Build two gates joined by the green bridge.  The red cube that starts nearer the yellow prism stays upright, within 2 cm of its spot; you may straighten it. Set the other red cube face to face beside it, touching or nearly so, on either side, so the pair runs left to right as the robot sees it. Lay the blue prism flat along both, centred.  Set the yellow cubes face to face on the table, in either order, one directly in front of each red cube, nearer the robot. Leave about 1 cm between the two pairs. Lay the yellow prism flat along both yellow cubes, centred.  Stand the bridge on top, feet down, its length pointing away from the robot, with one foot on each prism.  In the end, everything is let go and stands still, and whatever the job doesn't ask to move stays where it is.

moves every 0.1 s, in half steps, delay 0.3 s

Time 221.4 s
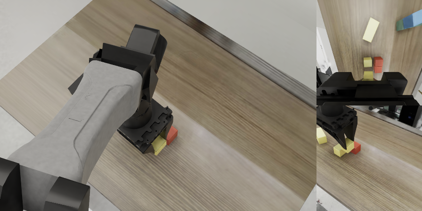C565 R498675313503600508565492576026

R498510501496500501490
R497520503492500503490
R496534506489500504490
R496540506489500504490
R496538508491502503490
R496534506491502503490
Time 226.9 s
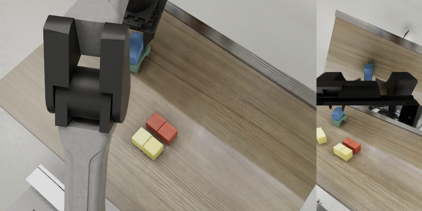C565 R485676366502600510596501470049

R501506504
R501506504
R501502504
R499496504
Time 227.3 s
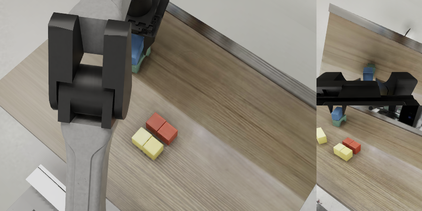C565 R485679367502600508595500470049

R500494506
R500494506
R502494506
R501496504
hold
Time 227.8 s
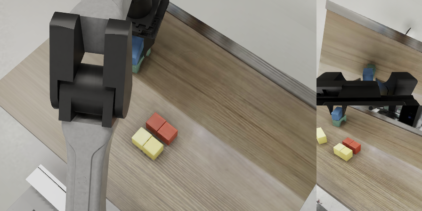C565 R485680366502600507595500470049

hold
R501498502502500499460
R501498502502500499460
R501498502502500499466
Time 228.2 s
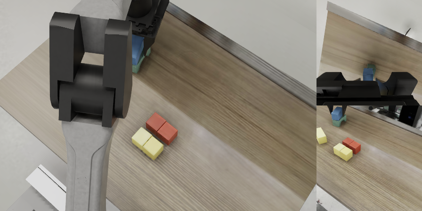C565 R485680367502600508595500470049

R501498502502500499476
R500468500506500500476
R499440498512500498476
R512426481513488500490
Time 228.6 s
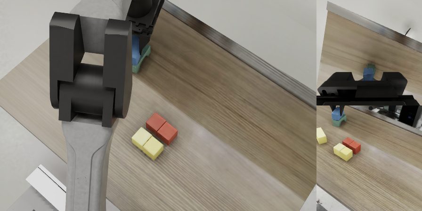C565 R485680367502600508595500470026

R525414463513476502490
R535420437513452500490
R538440418509436497490
R545464407509424495490
R543476402506416494490
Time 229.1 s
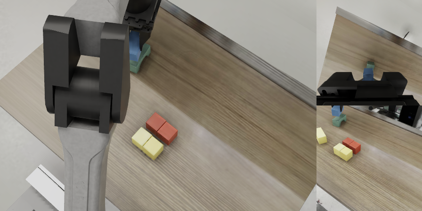C565 R487671363502599512598500480026

R541480396506412494490
R540482398508410493490
R539486403510408492490
R538492405510408492490
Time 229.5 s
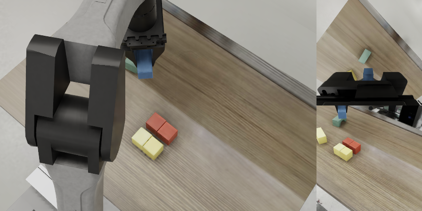C565 R493669348501599514599497517026

R538492418511412490490
R539490431513416489490
R518514451502440495490
R500540464491460499490
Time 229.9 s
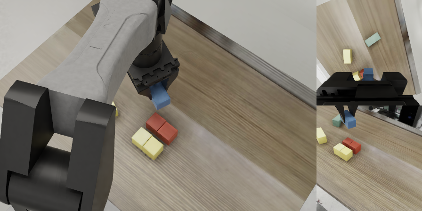C565 R499668332498599516583493555026

R490540478490478502490
R493528481492488503490
R496518489494494502490
R497514491496496501490
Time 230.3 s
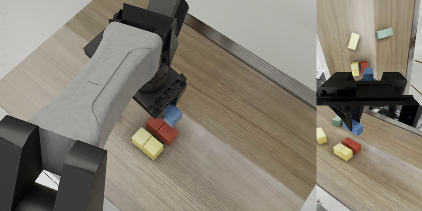C565 R502670326497599515568491573026

R496514489
R496514489
R495510491
R498506494
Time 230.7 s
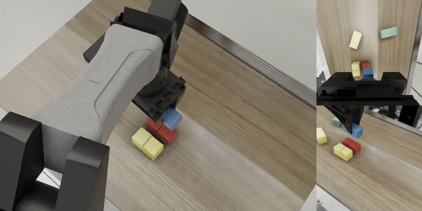C565 R502671326497599514567492574026

hold
hold
hold
hold
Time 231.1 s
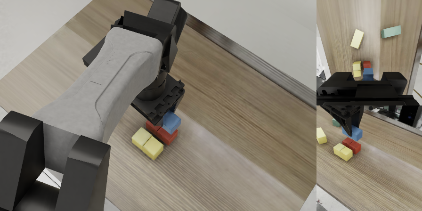C565 R501672325496599512566493575026

hold
R498506501499500503490
R498512501495500504490
R496524499491500505490
R494534500489500506490
R494532502489500506490
R494526502491500505490
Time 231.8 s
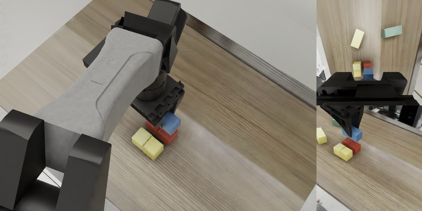C565 R501674325496599510566495575026

R494520502493500505490
R495512504
R495506504
R495504504
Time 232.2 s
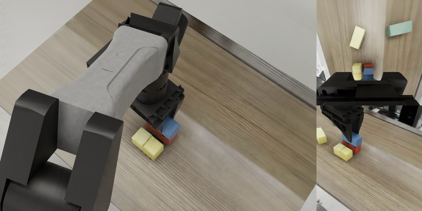C565 R501679324494600505566501575026

R495504504
R495504504
R495504504
R497502503
R497502503
hold
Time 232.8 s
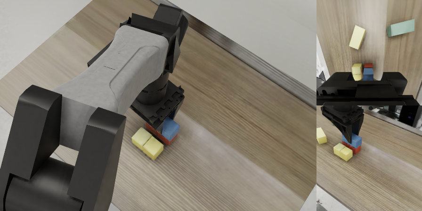C565 R501679324493600504566501576026

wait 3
R499500503500500500525
R499498503500500500525
R498476501506500498524
R502452499513500495500
R504440499516502492500
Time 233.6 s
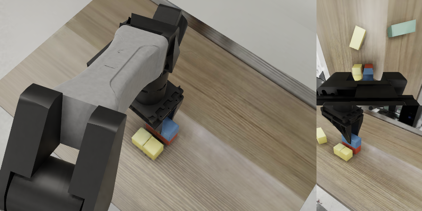C565 R500680324492600504565502576046

R504432499520502491500
R493422517518508491500
R481414537518514491500
R450446550506528494500
